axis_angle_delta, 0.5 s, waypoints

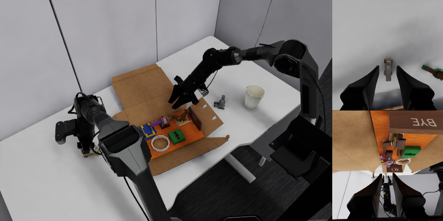R 388 -19 116, 14 69 -71, -98 19 -1, 25. L 463 329 58, 10 21 -97, 90 -43 0, 42. Camera -128 424 879, 51 -40 -76, -62 -79 0

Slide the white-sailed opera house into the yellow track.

right position: 0.0 0.0 0.0; gripper: 2.5
left position: 0.3 0.4 -2.1; rotation: -0.58 -0.11 -0.81 0.7; gripper: 4.2
